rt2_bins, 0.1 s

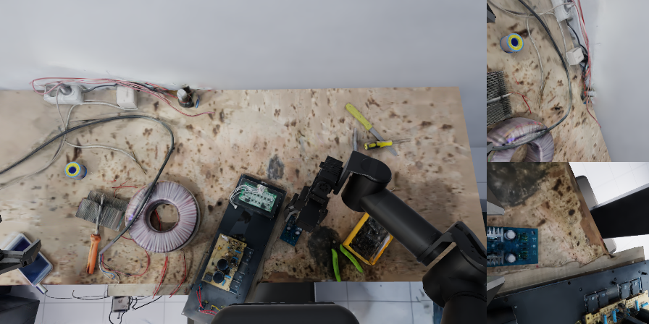R 272 -122 46, -49 24 -84, 49 87 -3, 62. L 255 535 256, 70 -41 -58, -50 -86 0, 107. Camera 212 39 1026, 24 0 -97, 0 -100 0

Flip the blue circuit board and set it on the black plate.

0 128 128 124 128 128 128 106 128 128 128 128 128 128 0
